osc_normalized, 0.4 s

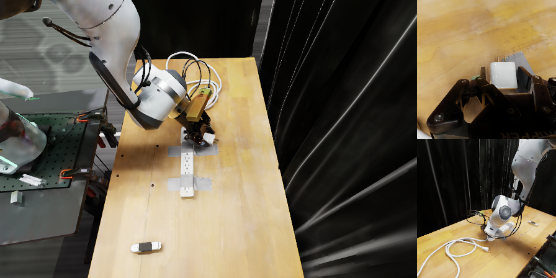R 604 72 19, 60 -22 -77, -35 -94 0, 55. Camera 583 -395 727, 2 55 -84, 100 -4 0

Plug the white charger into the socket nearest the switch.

[0.006, 0.002, -0.001, 0.000, 0.000, 0.000, 0.94]
